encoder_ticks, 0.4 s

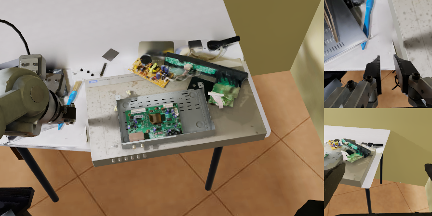R joints -100 63 72 133 40 -31 -26, 420 -332 227, 93 26 -27, 27 -96 0, 100. L joints -53 -45 106 -92 -139 31 -27, 595 247 90, 36 -8 -93, -14 -99 4, 18. Camera 106 86 887, 53 -6 -85, -12 -99 0
909,2760,2873,3558,2502,1701,1748,100,1450,1530,3255,997,469,2403,1744,18

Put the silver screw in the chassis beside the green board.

909,2760,2873,3558,2502,1701,1748,100,1408,1523,3288,923,501,2394,1786,18
